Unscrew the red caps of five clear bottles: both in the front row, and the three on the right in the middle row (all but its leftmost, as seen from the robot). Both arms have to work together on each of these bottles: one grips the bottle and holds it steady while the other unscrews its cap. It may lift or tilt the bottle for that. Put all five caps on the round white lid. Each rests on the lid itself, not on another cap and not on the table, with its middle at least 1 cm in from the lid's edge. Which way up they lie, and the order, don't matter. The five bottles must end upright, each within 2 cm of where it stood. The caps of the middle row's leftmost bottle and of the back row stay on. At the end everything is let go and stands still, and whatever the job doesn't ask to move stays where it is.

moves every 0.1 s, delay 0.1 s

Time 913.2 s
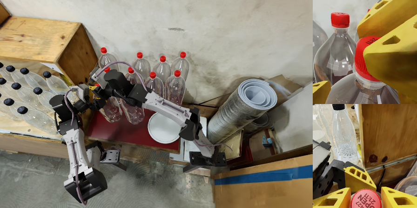C562 R425642348416534542545500589030 L429654350563510577578487439072

R500501502500492500490 L499506501
R498501498501487500494 L499506501
R498501498501483500494 L499506501
R498501497501480500494 L499506501
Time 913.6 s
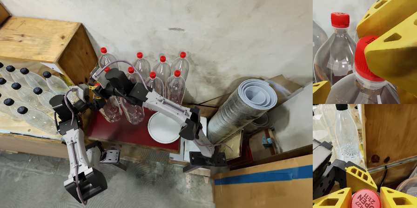C562 R425641348413534537540501592029 L429654350563510577578487439072

R498501498501480500504 L499506501
R497501499501481501500 L498506502
R496502501502485501500 L496506503497498499500
R496502502502488501500 L496506503497498499500
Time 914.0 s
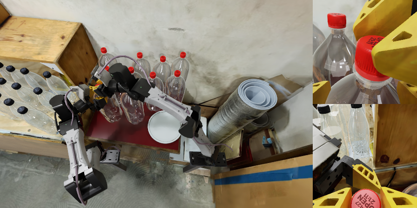C562 R426641347409535523525501597029 L430654349564510576577488437072

R496502503502492501519 L496506503497498499500
R497502504501494502519 L496506503497498499500
R495505503501497501513 L497506503497498499500
R494514501500500498500 L497506503497498499500
